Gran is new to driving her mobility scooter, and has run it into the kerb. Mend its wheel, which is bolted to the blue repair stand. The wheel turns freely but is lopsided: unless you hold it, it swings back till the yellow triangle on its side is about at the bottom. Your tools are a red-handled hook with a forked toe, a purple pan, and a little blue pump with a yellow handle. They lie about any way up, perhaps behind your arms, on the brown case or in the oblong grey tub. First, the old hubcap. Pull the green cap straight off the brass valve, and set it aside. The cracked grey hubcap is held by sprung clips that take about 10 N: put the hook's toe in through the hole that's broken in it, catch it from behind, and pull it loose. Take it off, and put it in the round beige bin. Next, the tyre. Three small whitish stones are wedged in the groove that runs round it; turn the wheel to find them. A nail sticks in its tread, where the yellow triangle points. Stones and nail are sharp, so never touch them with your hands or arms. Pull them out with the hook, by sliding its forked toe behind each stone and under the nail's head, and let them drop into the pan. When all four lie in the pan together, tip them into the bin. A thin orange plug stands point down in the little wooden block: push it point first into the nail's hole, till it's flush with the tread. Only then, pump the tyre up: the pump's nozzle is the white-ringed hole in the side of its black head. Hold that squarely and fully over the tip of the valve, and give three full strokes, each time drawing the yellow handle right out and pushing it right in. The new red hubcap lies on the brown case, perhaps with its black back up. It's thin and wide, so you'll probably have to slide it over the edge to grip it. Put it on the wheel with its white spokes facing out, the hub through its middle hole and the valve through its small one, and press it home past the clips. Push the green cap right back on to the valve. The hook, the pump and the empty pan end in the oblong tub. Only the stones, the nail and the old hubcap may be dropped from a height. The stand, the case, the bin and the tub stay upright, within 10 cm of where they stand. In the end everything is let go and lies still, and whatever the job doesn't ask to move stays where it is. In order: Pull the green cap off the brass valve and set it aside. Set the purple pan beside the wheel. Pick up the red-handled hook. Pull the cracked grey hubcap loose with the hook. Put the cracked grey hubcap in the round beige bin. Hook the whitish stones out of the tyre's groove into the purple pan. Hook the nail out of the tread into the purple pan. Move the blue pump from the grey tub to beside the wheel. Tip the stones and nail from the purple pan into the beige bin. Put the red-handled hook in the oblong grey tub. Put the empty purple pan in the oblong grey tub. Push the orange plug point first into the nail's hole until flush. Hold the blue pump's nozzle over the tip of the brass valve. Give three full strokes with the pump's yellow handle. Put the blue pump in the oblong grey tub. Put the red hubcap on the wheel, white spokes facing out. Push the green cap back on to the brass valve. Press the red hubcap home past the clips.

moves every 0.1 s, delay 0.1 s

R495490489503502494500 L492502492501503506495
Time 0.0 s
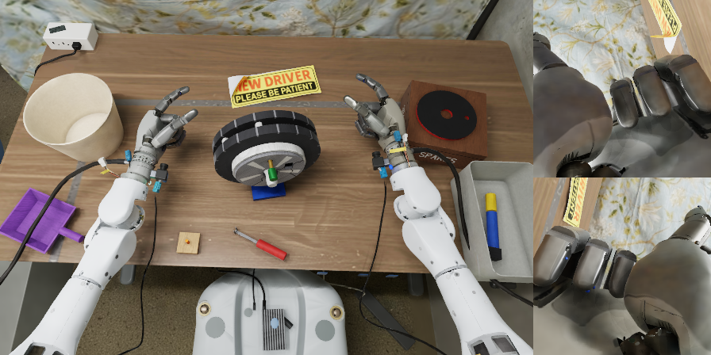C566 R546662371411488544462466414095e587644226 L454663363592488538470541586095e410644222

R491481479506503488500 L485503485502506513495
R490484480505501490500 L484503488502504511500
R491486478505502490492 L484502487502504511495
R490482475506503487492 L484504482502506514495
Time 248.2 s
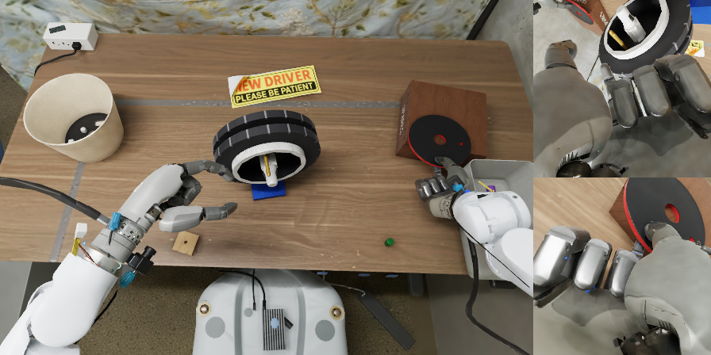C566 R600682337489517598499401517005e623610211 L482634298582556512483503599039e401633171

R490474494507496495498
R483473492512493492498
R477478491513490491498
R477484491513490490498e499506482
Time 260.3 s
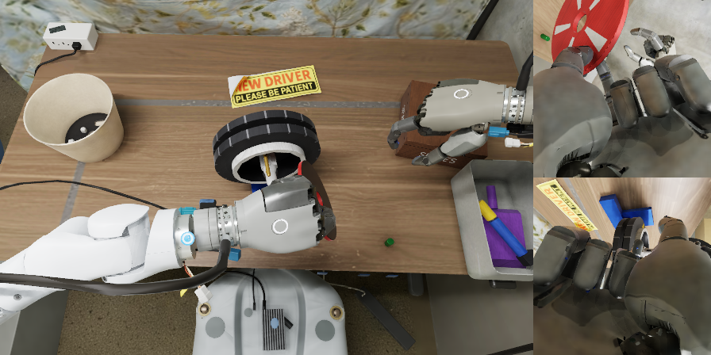C566 R563640317479598494576513436033e625589231 L516632289538571559582445513005e382617225

R508526489498503499500 L496507494493495497499
R508529488498504499500 L495505496493492496499
R511536484497505498500e503504482 L494507495492491495499
R508526488498503499500e501507487 L496507494494495497499
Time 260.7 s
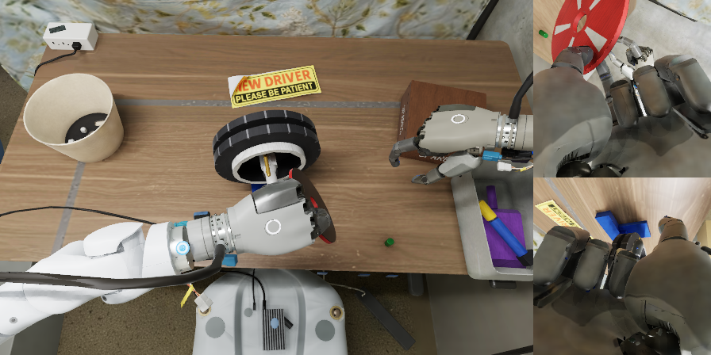C566 R566651314480598493572510432033e626589226 L514633287537574556577442526005e381617219

R506526486498503499500 L496507495494495497499
R507530485498503499500 L495506497493492495499
R509535480497503497500 L495507496492491495499
R507525485497503498500 L497507495494495497499
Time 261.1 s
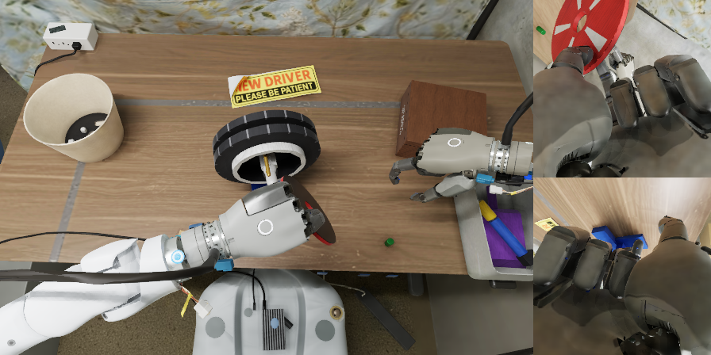C566 R568660309481598493570508429033e627589222 L513635287536576554571440537005e380617214

R505525484498503499500 L497506496494495497499
R507530483498503498500 L495506498493492496499
R507535478497503497500 L495507497492491495499
R504525483498502498500 L497505496494495496499
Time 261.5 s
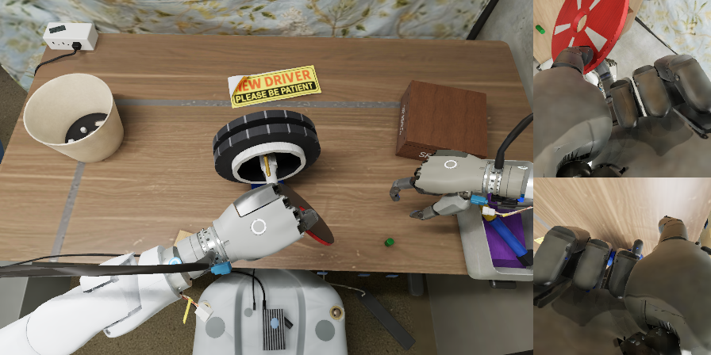C566 R572672303484598491566505425033e627591216 L511637287535579551562440550005e380618208

R503525483498502498500 L497505497493495496499
R505529483498502498500e498520484 L495505499492492495499
R505534479497502497500e497529480 L494506499492491495499
R501520489 L497504497495495497499
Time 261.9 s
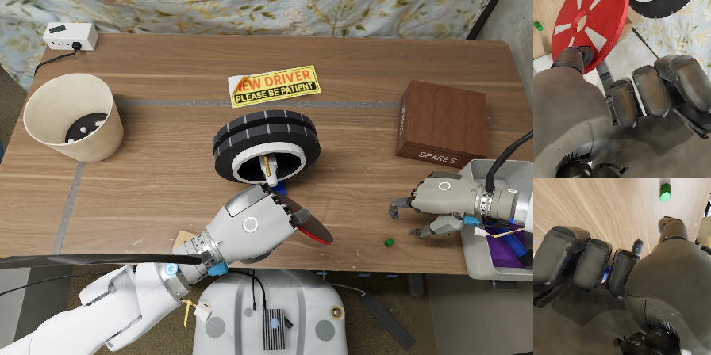C566 R574684296487599489565500424033e626596211 L508639287535581546553442562005e381620203

R497518496 L496505499493492495499
R497524498e492532493 L494507501490488493499
R497518497e492532492 L493510500487487491499
R496504502 L493510500487487491499
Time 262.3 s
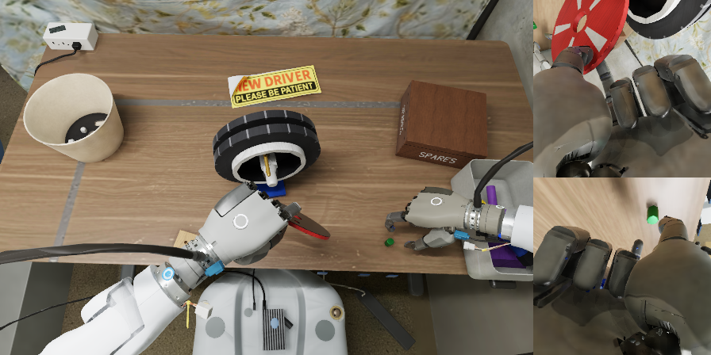C566 R573692293488598487565498424033e625604208 L506641288536583542538446575005e385624196

R499497505 L493510502487486491499
R501499502 L494509503487486491499
Re495513496 L494508504487486491499
Re494515495 L494508505488486491499
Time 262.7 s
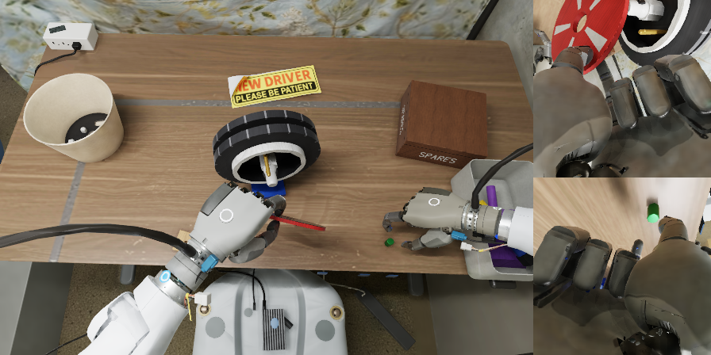C566 R573691294487598488564499423033e624608207 L502644290537586536518456588005e391630189

R499498503 L494508506488486491499
R501499502 L494508507488487491499
L494508509488486490499
L493508512488486490499e536520489
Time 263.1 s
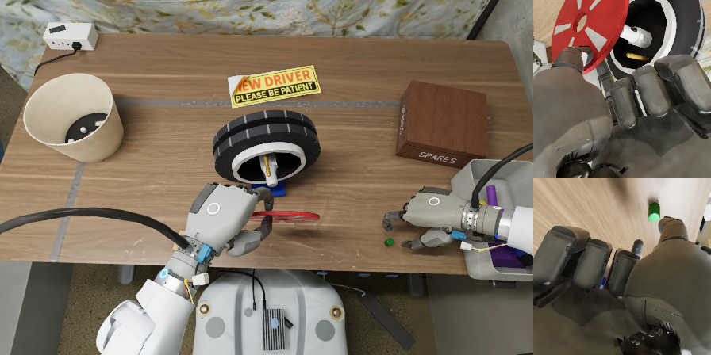C566 R573691294487598489564500423033e623610206 L498647294541586530495470595005e401638184

L495506516491489492499
Re496509497 L495503520495493495499
Re496509497 L495502519497495497499
L496500513498497499499
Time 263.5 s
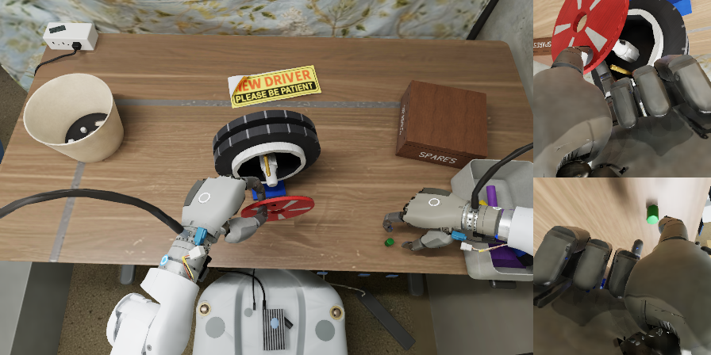C566 R573691294487598488564499423033e622612206 L496650300545585525479483596005e411644184

L498499511
L499499511
L498499511
L498499509
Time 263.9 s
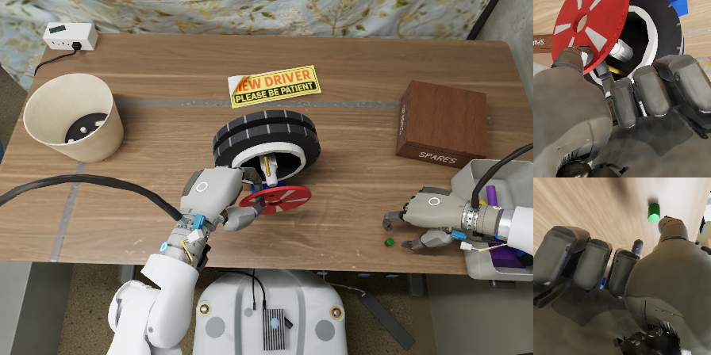C566 R573691294487598489564500423033e622613206 L495650305545586525477484596005e413646188

L499499508
L499500508
L499500508
L499499507
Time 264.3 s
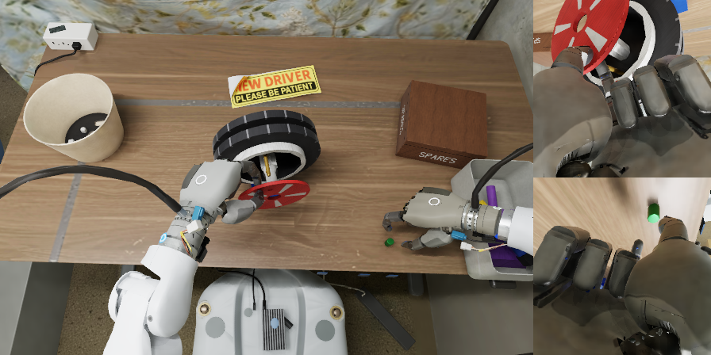C566 R573691294487598489564500423033e622613206 L494650308545586525477484596005e413647190

L500499503
hold
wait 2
L500500505498502500499
L500500509495503500499
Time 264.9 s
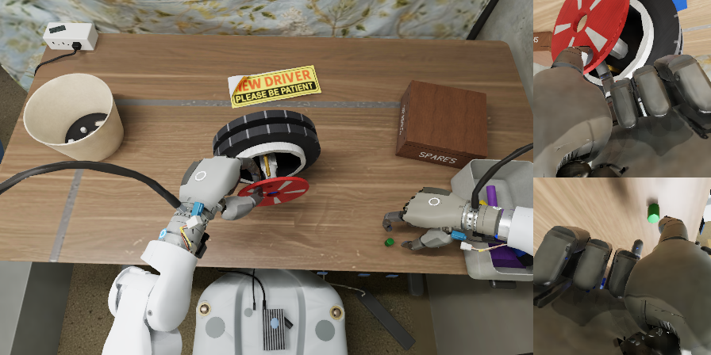C566 R573691294487598489564500423033e622613206 L495651308546586523479486597005e413647193

L497497511497501501499
L498495508
L500498503
L500500503
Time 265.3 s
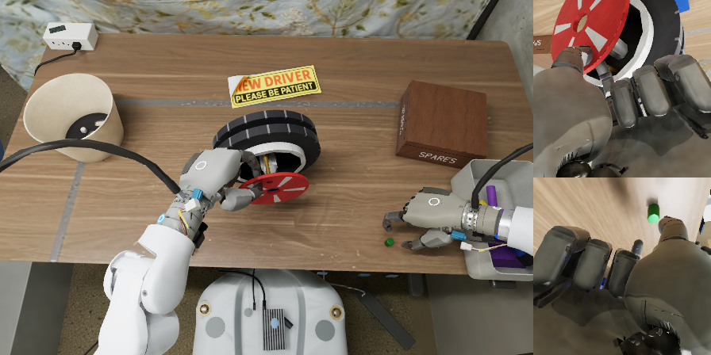C566 R573691294487598489564500423033e622613206 L494650311546587520480488597005e413648197

L499500506
L499500506
L498499507504498500499
L499500506507497501499
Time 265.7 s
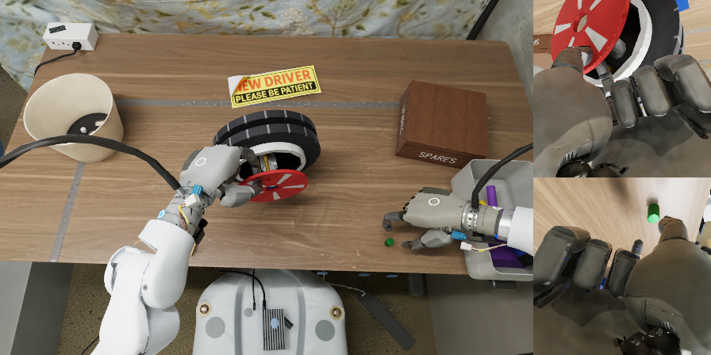C566 R573691294487598489564500423033e622613206 L494650314545586522479486597005e414648197

L500502504509496502499
L501502502510495501499
L501502499506497500499
L501502498
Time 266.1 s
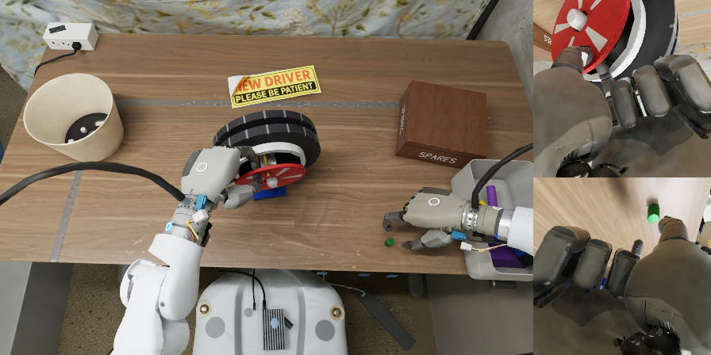C566 R573691294487598489564500423033e622613206 L493650315542584534474475593005e415648194

hold
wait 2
R499511499 L500500499500500500514
R497522498 L500500499500500500513
R495523496 L501500500500500500506
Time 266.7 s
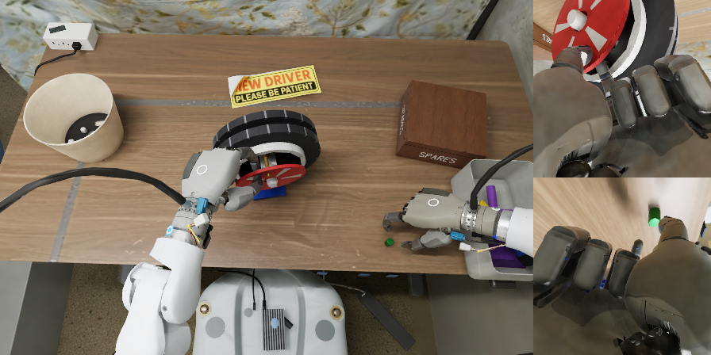C566 R573696294488599489564499423033e621615206 L493650315542584535473474593012e415648192

R494518497
R496513499
R496511499
R497506500500500501465
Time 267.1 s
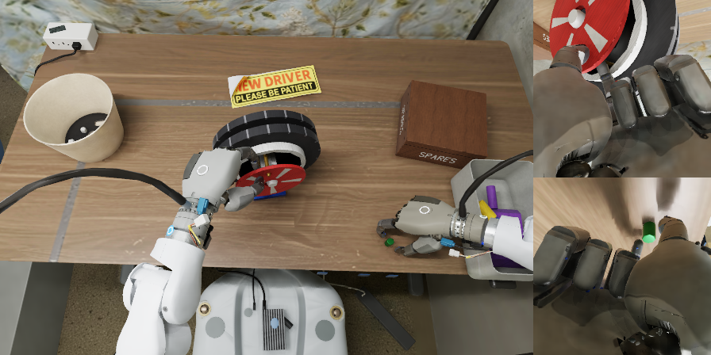C566 R572702293487599489564499423034e619619206 L494650315542584535473474593012e415648192

R498502499500500501465
R499500500500500500490
R499500500500500500490
R499500500500500500490
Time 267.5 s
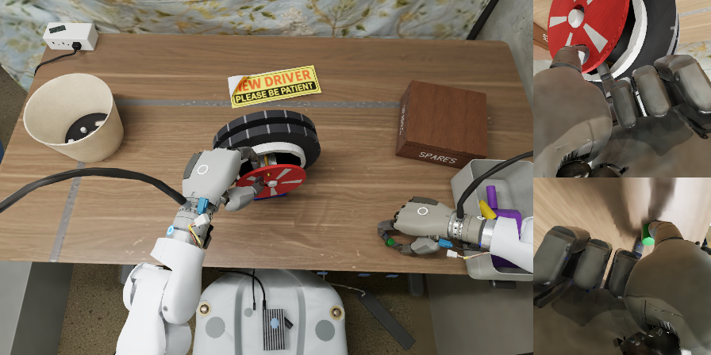C566 R571702293487599489564500423013e618619206 L494650315542584535473474593012e415648192

L496493499
L492485499
L489478497
L489476494
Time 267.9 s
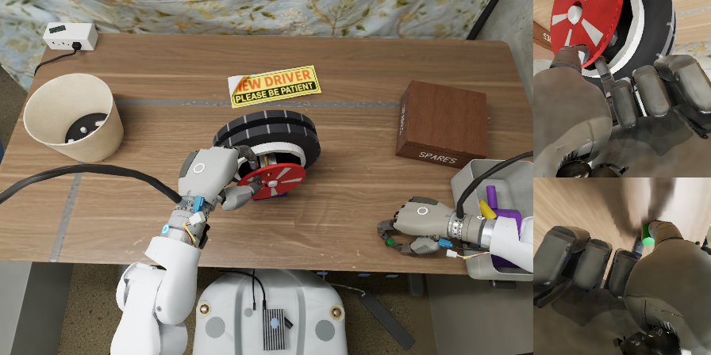C566 R571702293487599489564500423013e618619206 L491646314542584534474475593012e414647193

L494475491505501505505
L499475489509502510505
L506479489511504511506
L509482491512505512505
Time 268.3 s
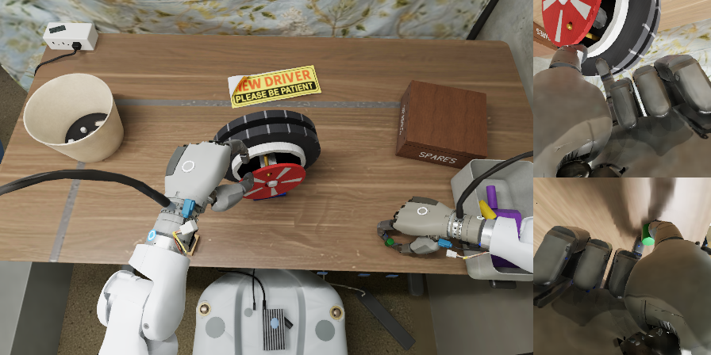C566 R571702293487598489564500423013e618619206 L489637311534584542477464591016e411646193

L508487493513505513506
L509489494513505513500
L508494494512504513506
L508496494512504513505
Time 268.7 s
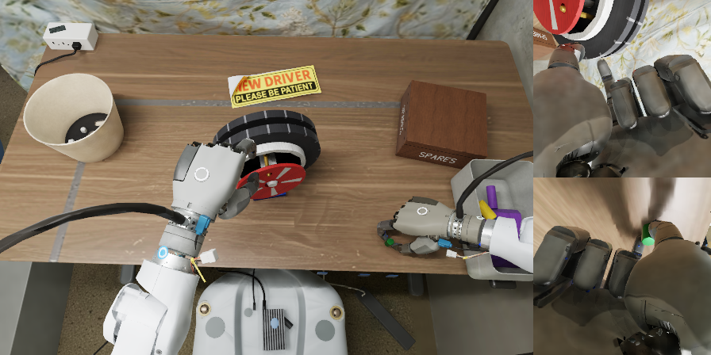C566 R571702293487598489564500423013e618619206 L492630309520579558492442581024e406644194

L507500494512505514506
L507503494512505514500
L506507495512504513506
L506510494511504513500
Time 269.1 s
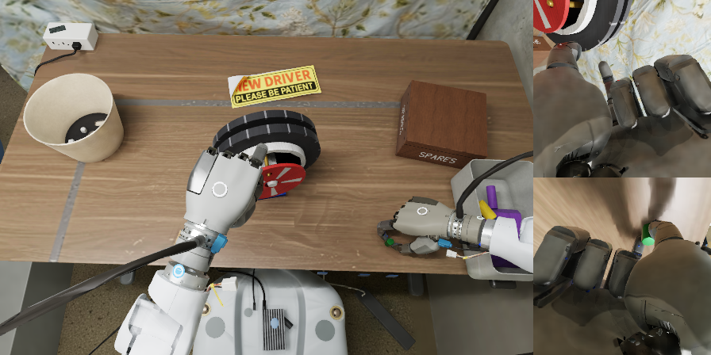C566 R571702293487598489564500423013e619619206 L494629308509569572509428568031e402641194

L506514494511504514506
Re503495500 L506515494512504514500
Re503495500 L506519494511504514505
L506522494511504514500
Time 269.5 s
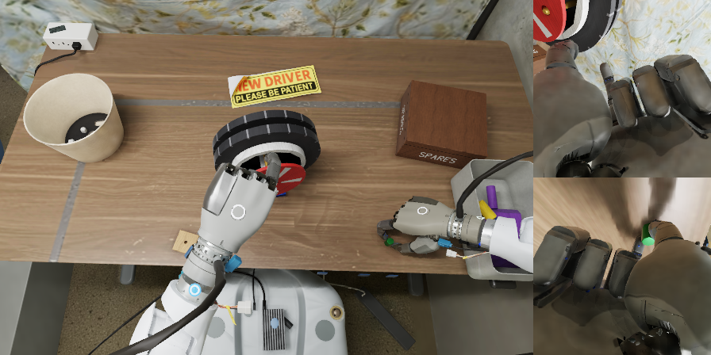C566 R571702293487598489564500423013e619619207 L496632306501557582525420555037e399639193

L506525495511504513500
L505528495511503513500
L504530495511503514500
L505533495511503514500
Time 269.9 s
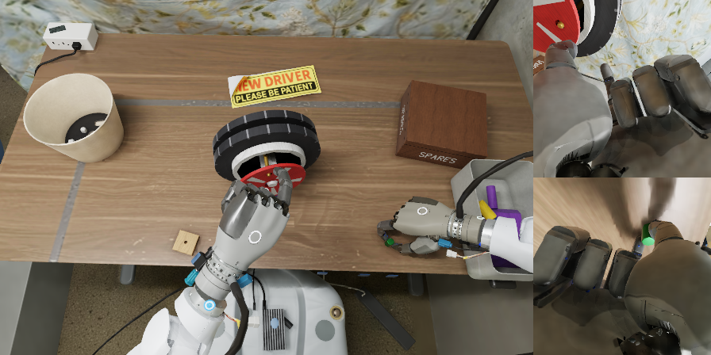C566 R571702293487598489564500423013e619618207 L499641304495539592545419537038e398638193

L504535496512503513500
L504536496511503513500
L502524498506502508500
L502521499505502506500
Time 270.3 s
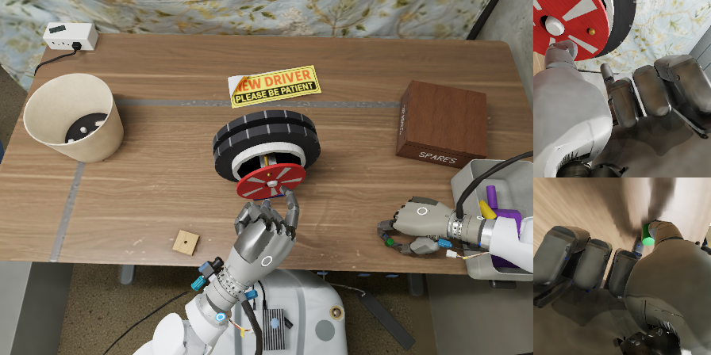C566 R571702293487599489564500423013e619618207 L500653302494524597560423523038e400640193

L502519499507502506500
L502523499506501507500
L501518499505501506500
L500512504503501503500
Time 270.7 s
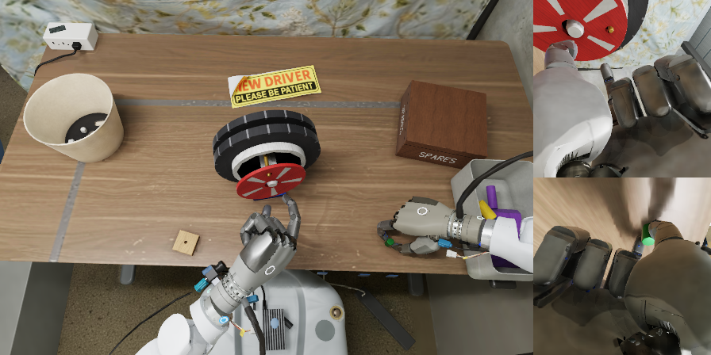C566 R571702293487599489564500423013e619618207 L501660302494514599567427514038e402641193

L499507507501501502500
L499503508501500502500
L500503507
L499504507502500501500
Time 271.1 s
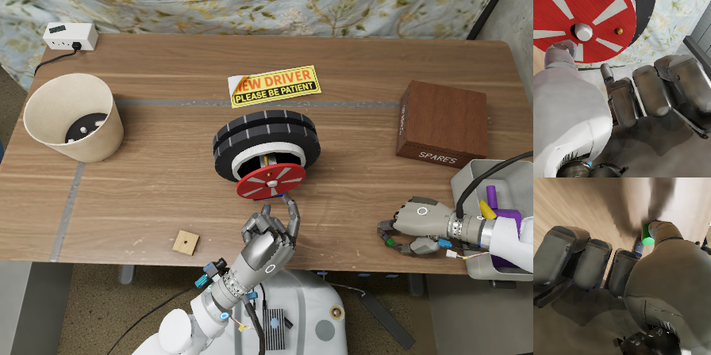C566 R571702293487598489564500423013e619618207 L501662304495513599569428513039e403642195

L499504507502501501500
L499503507
L499501504
hold
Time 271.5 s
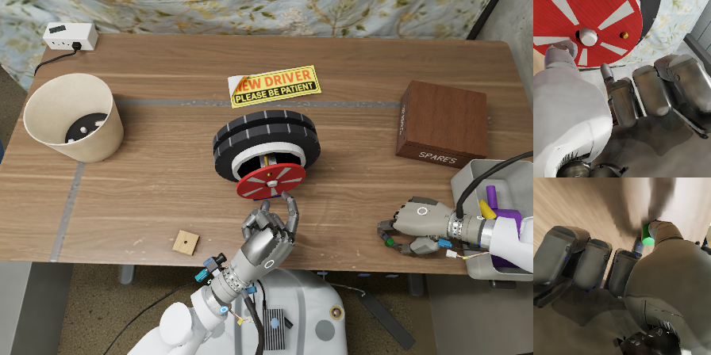C566 R571702293487598489564500423013e619618207 L501664306495511599569429511039e404643197

hold
hold
R499485500501500500490 L499500509
R499470500502500501490 L497500518499501500500
R501475500 L497499515
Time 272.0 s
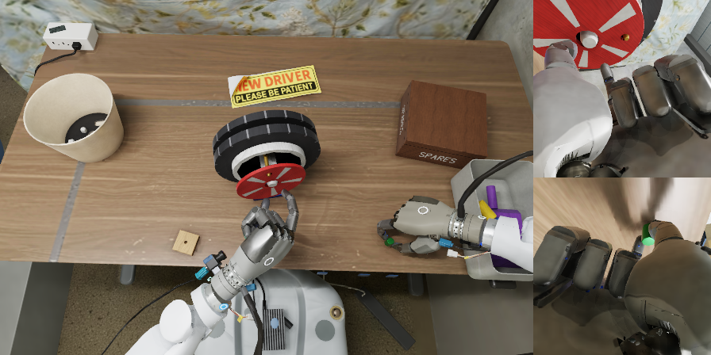C566 R570696293485598490564502423013e620617204 L501664309496512599569429512039e404643198

R495484497508501500490 L497498512
R486484496515501502490 L498500511
R480485492517501505490 L498500512
R481489493518502505490 L498499513
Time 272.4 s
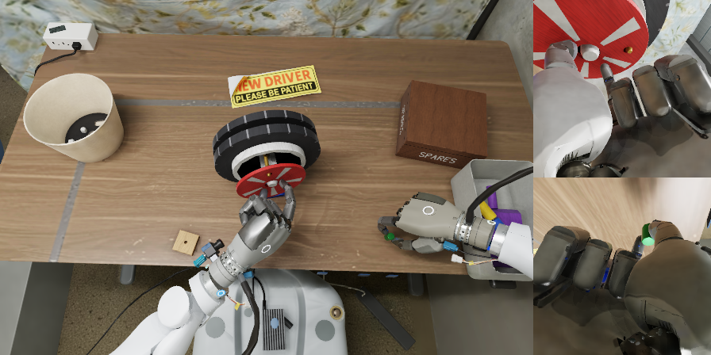C566 R566689293483598508564517425013e619617194 L500664314496512599569429511039e404643201

R482490495518502504490 L498500513
R482489496518502504490 L497499513
R483489498519501503490 L497499512
R483489498519501503490 L497499512
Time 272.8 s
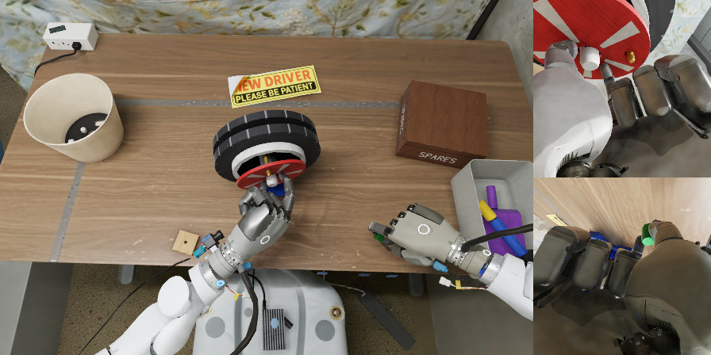C566 R559686292479592535562540432013e611623179 L499664317497512599570429511039e404643204

R484489499519501502490 L496499512
R485490499518501501490 L497499511
R485489500518501501490 L498499508
R485488501518500501490 L498499505
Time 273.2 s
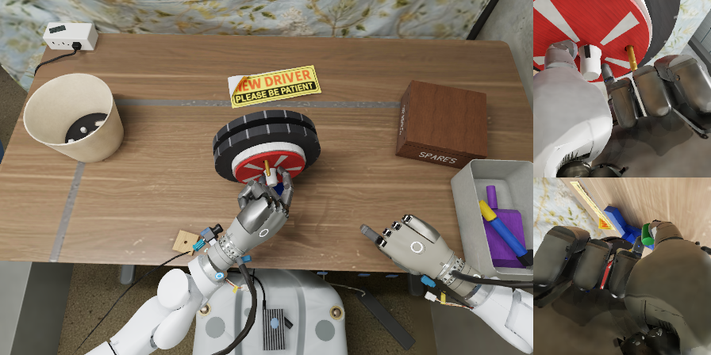C566 R554681293479580556561556444013e604627170 L499664320497512599570429511039e405643205

R486487501518499501490 L499498490
R487487502518499500490 L501498475
R492493502510500500490 L503500477
R492491502510500500490 L504504474
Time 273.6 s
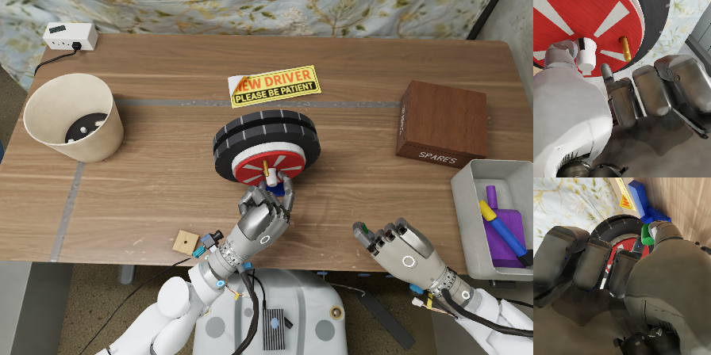C566 R548675293477563574562569461013e598630166 L500663314496511599570429511039e404643202

R491485504516499499490 L504502468
R492490503511499500490e502500503 L504503474
R492487505510499499490e506499505 L502504488
R488480504515497498490 L499501498
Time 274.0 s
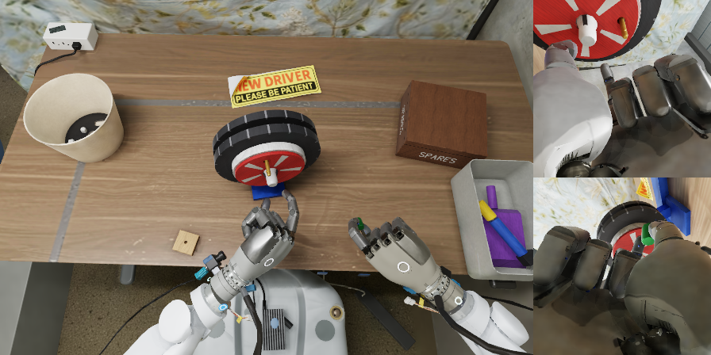C566 R545670295477550584563573474013e597631166 L501664307496512599570429511039e403642197

R484472504518496499490
R486472506516497500490
R490478505511498500490e510498510
R492483504508499501490e515494510
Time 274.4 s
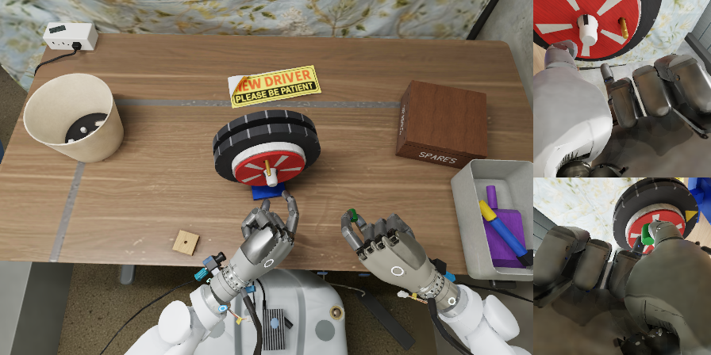C566 R540658297473528592564577495013e597633169 L501664306496512599570429511039e403642197

R492487501506498500490
R492489500505498500490
R494489501505499500490
R495491501504499500490e512494508
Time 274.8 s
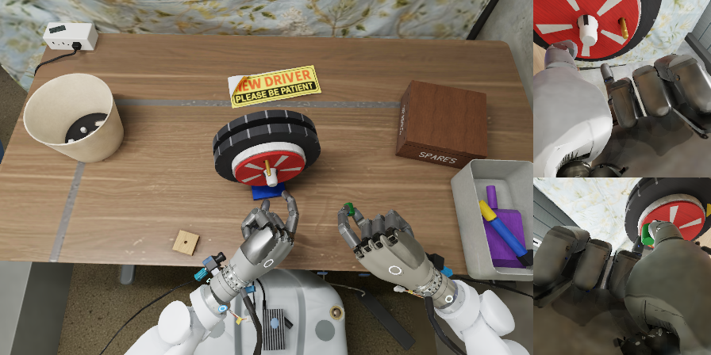C566 R537654297471522593564577502013e600632171 L501664306496512599570429511039e403642197

R496492501503500500490e515491509
R496495500503499499490
R495495500
R497494501503499500490
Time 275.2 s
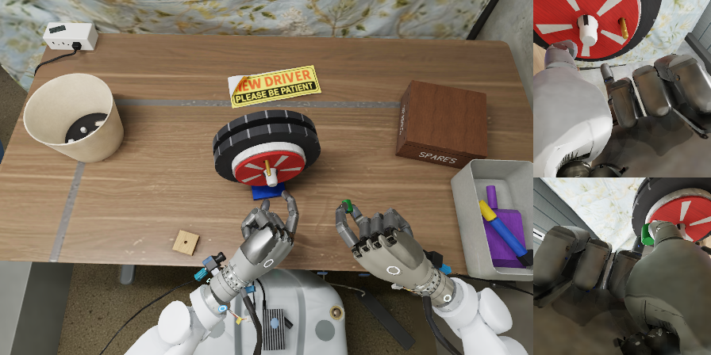C566 R535650297471517594564577506013e604630174 L501664306496512599570429511039e403642197

R497495501e510494509
R499498501e511493508
R499502500
hold
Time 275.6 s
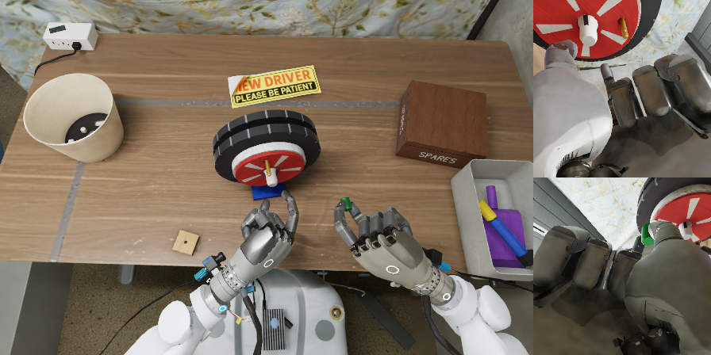C566 R534649297470515594563577508013e606629175 L501664306496512599570429511039e403642197

hold
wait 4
L490499491
L479497482
R485501501 L470498484
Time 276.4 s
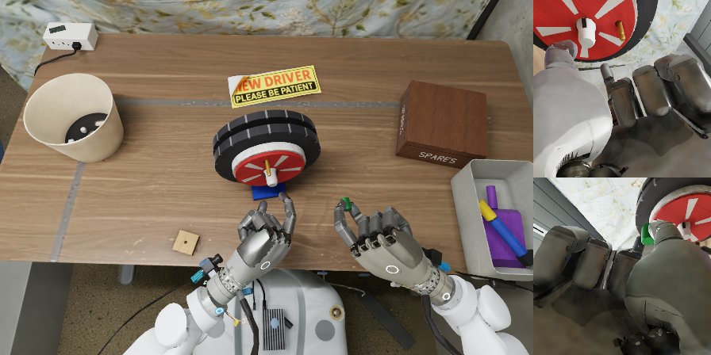C566 R535649297470515594564577508013e606629176 L497663303496511599569429511039e400639196

R470502503e501504511 L467499490
R464500502e501506514 L467498494
R462501501 L467497494
R461501502 L466497494
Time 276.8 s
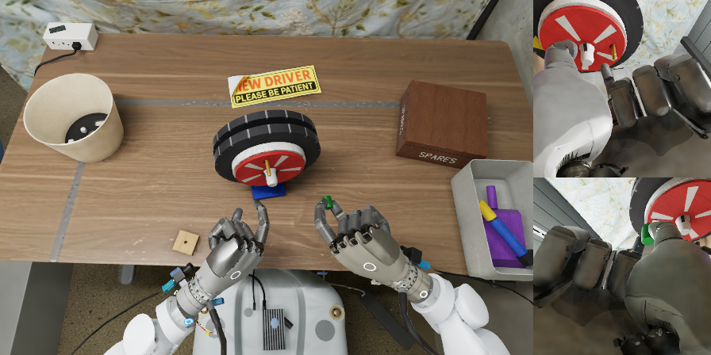C566 R523651299471516594565576507013e605631180 L483661300496512599569429511039e391632193

R463498503 L468498494
R465498503e492511512 L469498494
R468499503e494510512 L472498494
R472499501 L477498495
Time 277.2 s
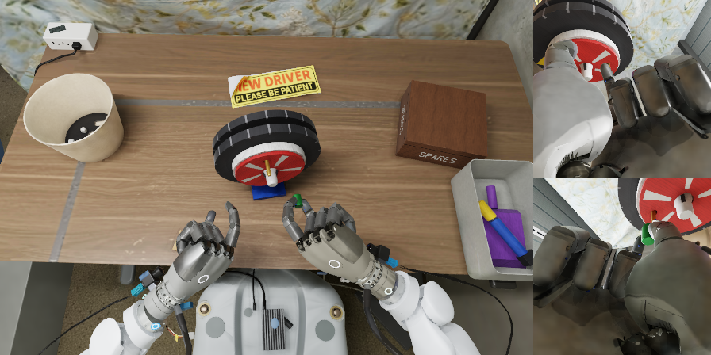C566 R509651300470516594564576507013e601636183 L470660298496512599569429511039e384624193

R478499502 L482499496
R485499502 L487499497
R491499505 L494500498
R494499508
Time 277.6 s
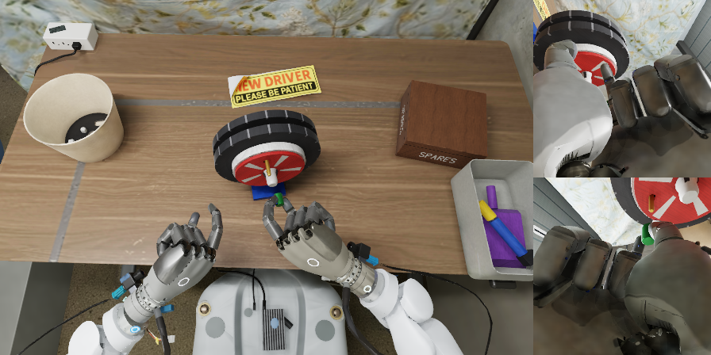C566 R503651301470515594564577508013e598639186 L465659297496512599570429511039e381619194

R496499509
R496500508
R496500507499500500490
R496500507e502501509
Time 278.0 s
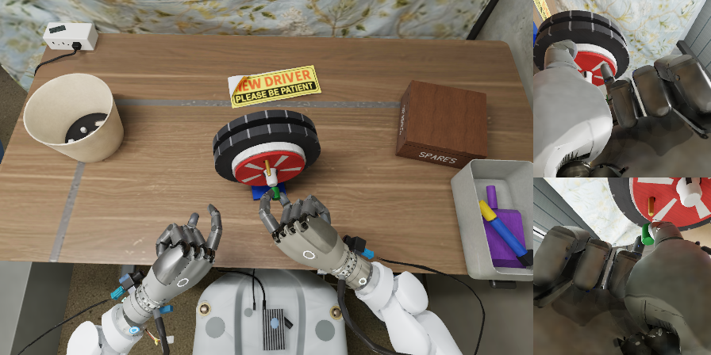C566 R502652304470516594564577507013e597641188 L465659297496512599570429511039e381619193

R496498507e502501509
R498499504
hold
hold
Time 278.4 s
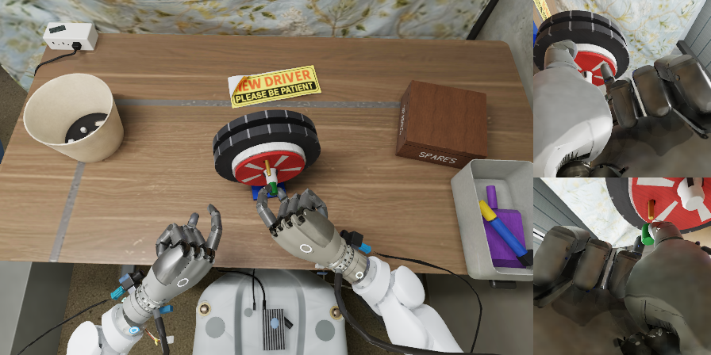C566 R501651306470516594564577507013e597641191 L465659297496512599570429511039e381619193

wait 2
R498501503500501500490
R497501506
R497501507501502500490
R498501508
